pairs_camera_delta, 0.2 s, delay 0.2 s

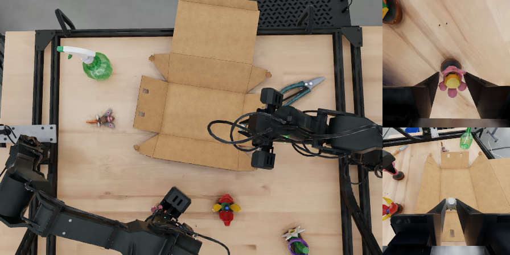R 133 1 710, -66 -4 75, 16 -98 9, 18. L -79 244 771, 2 10 100, -63 78 -7, 48. Camera 847, -2 -9 -100

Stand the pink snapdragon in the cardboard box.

R: position x=+0 y=+0 z=+0 grip=-18 | L: position x=+0 y=+0 z=+0 rotation rx=+0.0 ry=-0.1 rz=+0.1 grip=-42
